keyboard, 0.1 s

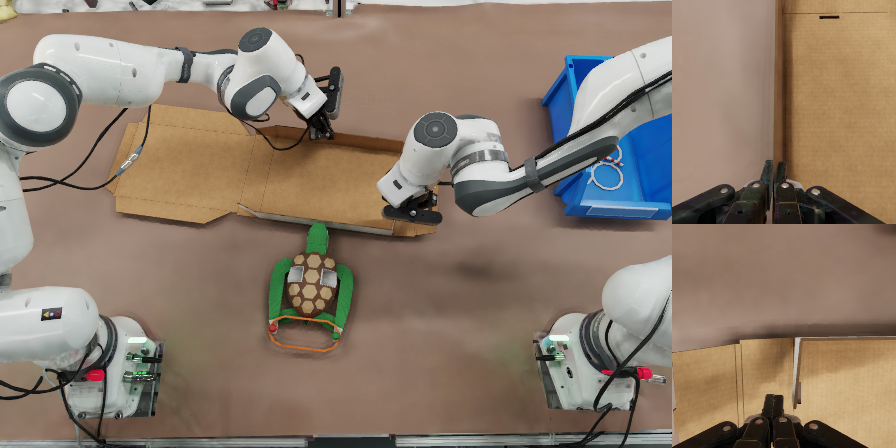R 163 979 414, 0 100 1, -99 -1 14, 1. L -20 991 626, 37 93 -5, -13 -1 -99, 3. Camera 1036, 0 93 36, 100 0 0

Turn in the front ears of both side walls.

R> d3 r6 w11 x1 L> x3
